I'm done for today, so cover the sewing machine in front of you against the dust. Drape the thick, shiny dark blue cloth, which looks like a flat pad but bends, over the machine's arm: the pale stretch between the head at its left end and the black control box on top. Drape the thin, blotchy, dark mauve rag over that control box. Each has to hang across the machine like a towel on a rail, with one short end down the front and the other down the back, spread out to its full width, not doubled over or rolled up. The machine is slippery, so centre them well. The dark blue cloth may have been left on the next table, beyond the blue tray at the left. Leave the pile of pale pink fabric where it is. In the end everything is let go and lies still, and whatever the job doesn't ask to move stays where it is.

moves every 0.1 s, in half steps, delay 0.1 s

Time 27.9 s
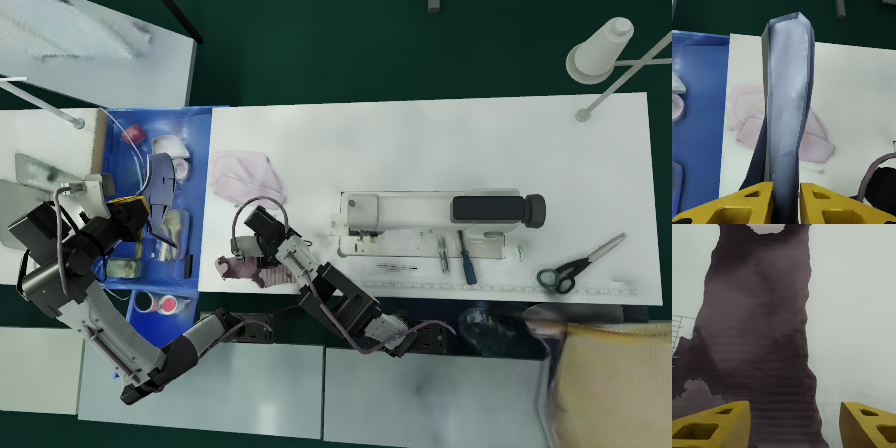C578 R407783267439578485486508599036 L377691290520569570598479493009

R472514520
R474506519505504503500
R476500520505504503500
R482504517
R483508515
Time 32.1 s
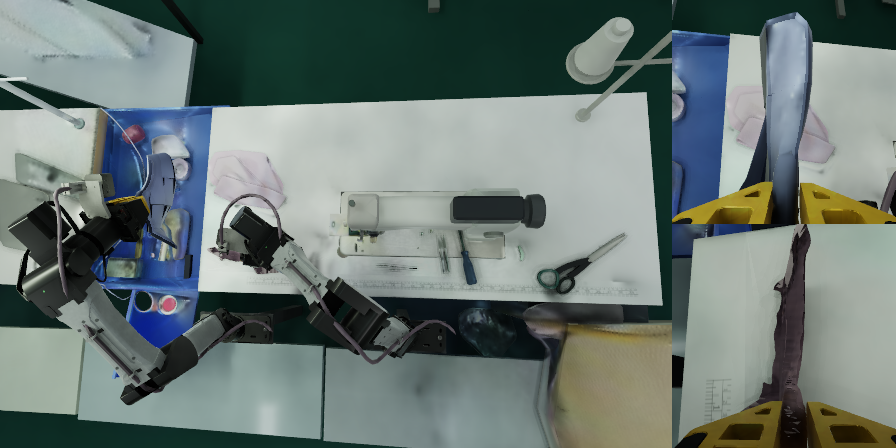C578 R404763269434575495510516598008 L377691290520569570598479493009

R502328516513544517492
R498350517515534519492
R510350522519536518492
R527352524518542512492
R539336523521548511492
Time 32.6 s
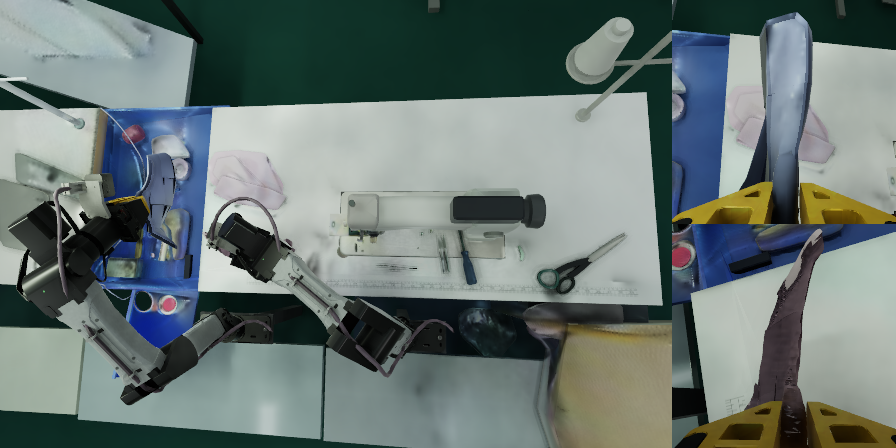C578 R406749270436576510530513595008 L377691290520569570598479493009

R524350523521536517492
R533348525523540519492
R547358521520544514492
R559348520522550513492
R542360520523538519492
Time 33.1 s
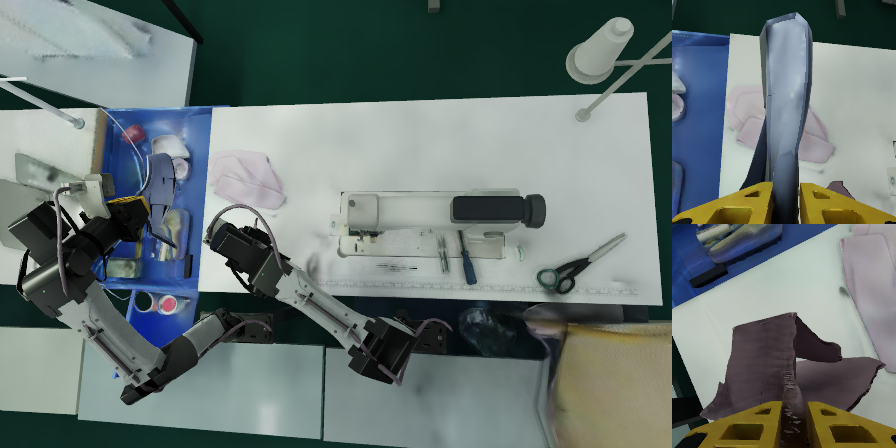C578 R414733272447578532555503584008 L377691290520569570598479493009

R551358522521540519492
R567364518518544516492
R588350523518548516492
R568364518518536522492
R580360521519538524492
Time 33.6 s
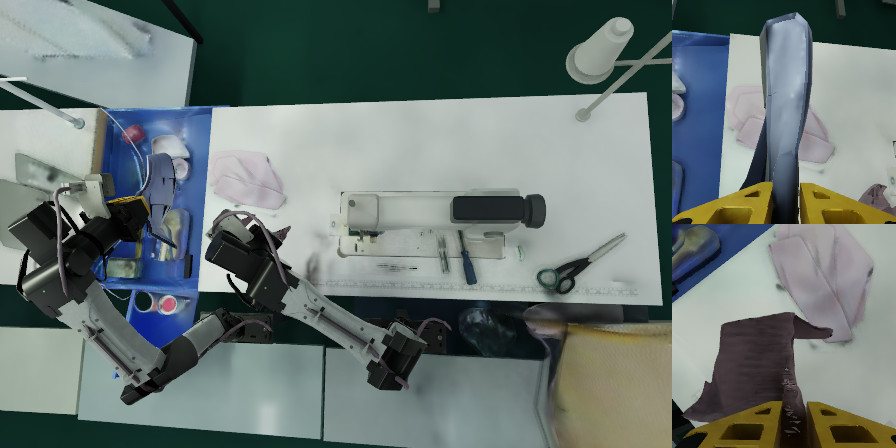C578 R423720274458577547572496570008 L377691290520569570598479493009

R602368521515542519492
R585386520513534519492
R597378523516536523492
R603390515516534521492
R611394515515536519492
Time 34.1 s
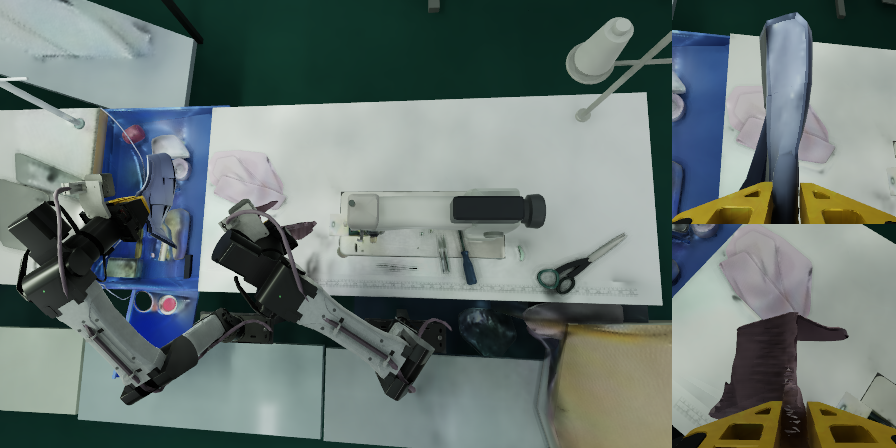C578 R439707278470576557585495552008 L377691290520569570598479493009

R610396509515536519492
R582410504515526519492
R583422502517526518492
R595432499515526517492
R613432496514532515492
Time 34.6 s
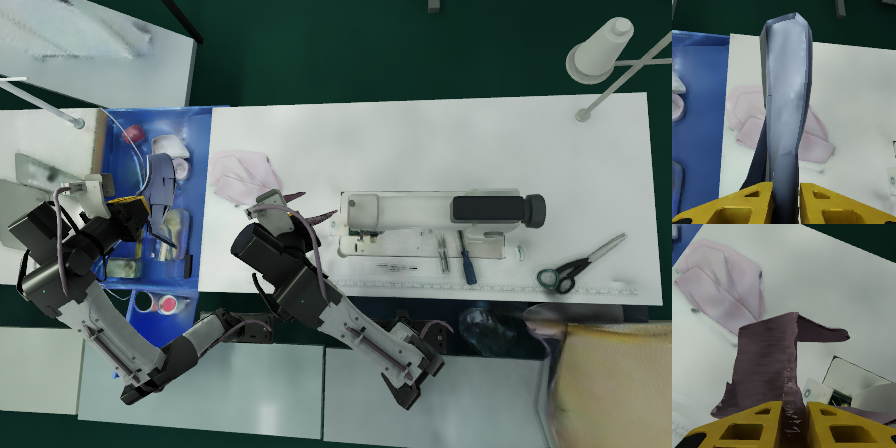C578 R453700280479575563593495537008 L377691290520569570598479493009

R589438492514524515492
R586444490514518513492
R594452488514516513492
R608456485511514512492
R579462480511506510492
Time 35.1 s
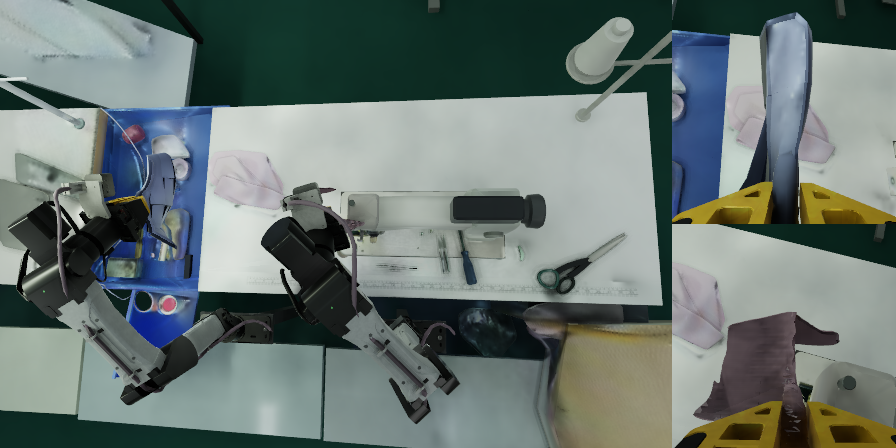C578 R470695282488572568598497521008 L377691290520569570598479493009

R573470477508502506492
R579480478505502505492
R594478478505506505492
R567474473508500506492
R563474472510498506492
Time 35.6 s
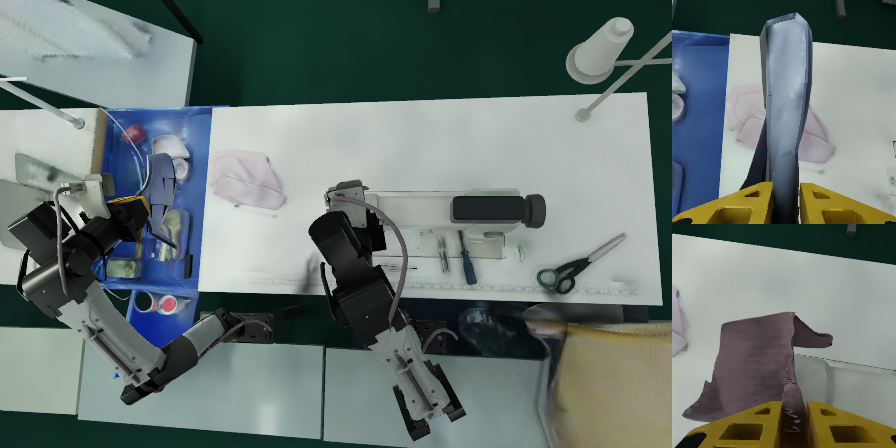C578 R485694282493572569599497512008 L377691290520569570598479493009

R570478474507498504492
R584478474509500504492
R555476472509494504492
R548476469511492503492
R557476471511494503492
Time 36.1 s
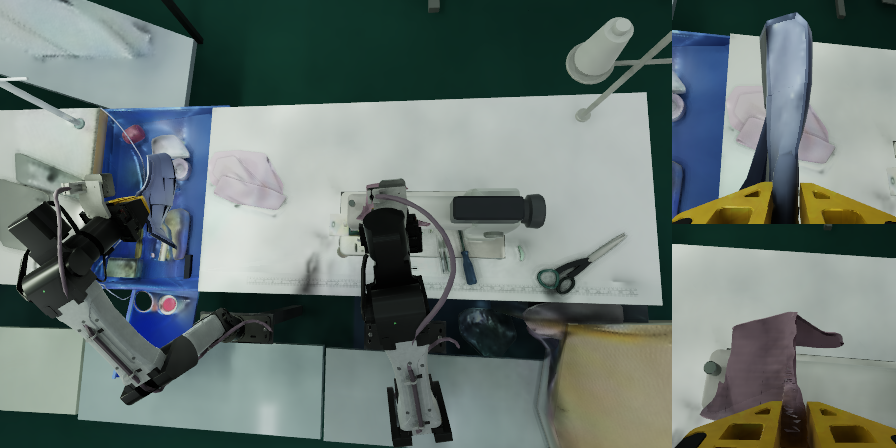C578 R501693282498573569600499505008 L377691290520569570598479493009

R573476471511498501492
R543476473513492501492
R537472476515490500492
R546472478515492500492
R559472479512496499492
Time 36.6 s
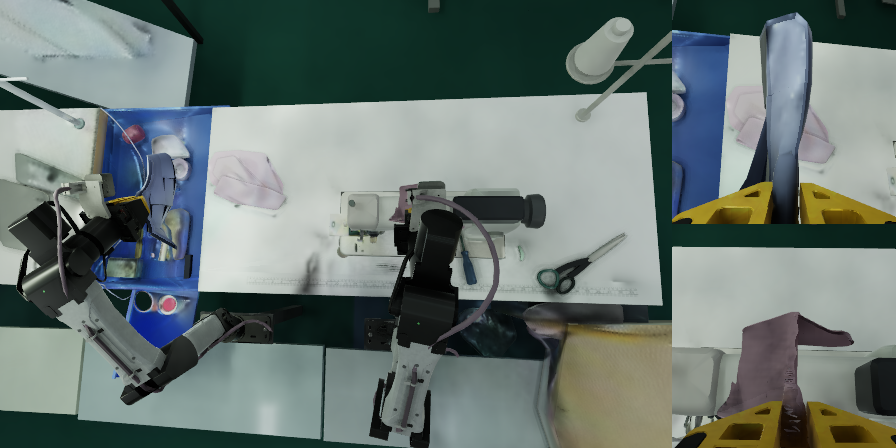C578 R517694280501573568600500499008 L377691290520569570598479493009

R537470484514490498492
R526462489518490498492
R521458486519490495492
R521456484517492496492
R515460486517492494492
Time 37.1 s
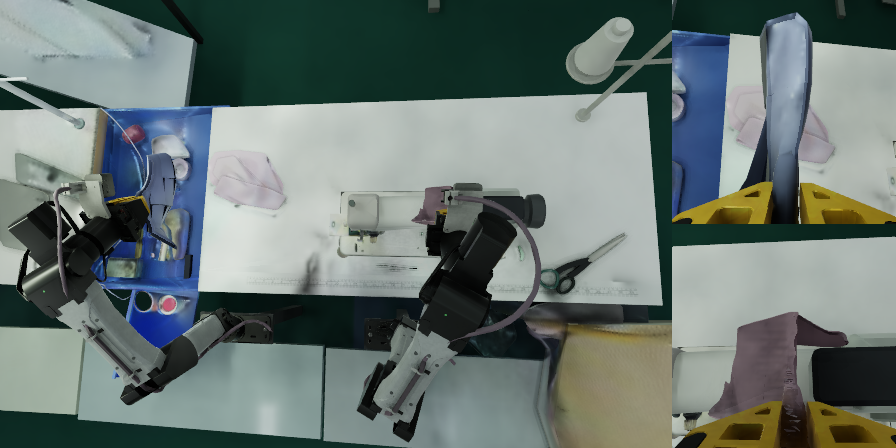C578 R529695279501575567600502495008 L377691290520569570598479493009

R510460489517492494492
R505458488517494494492
R505458488517494494492
R503460487517496494492
R503460487517496494492
